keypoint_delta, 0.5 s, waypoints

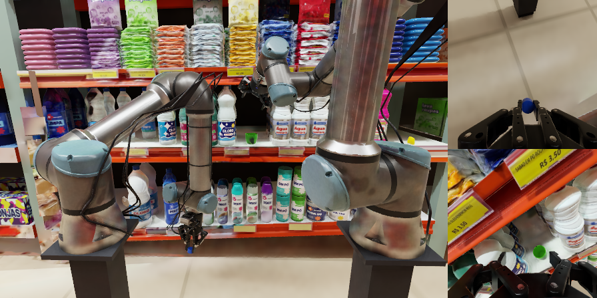R 116 80 1049, -12 57 82, 82 52 -24, 88. L -154 694 975, -12 98 -13, -92 -6 38, 27. Camera 866, 0 25 97, 100 2 0

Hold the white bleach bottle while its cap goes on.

R437557498448485469478380581 L500500500525502490476498510
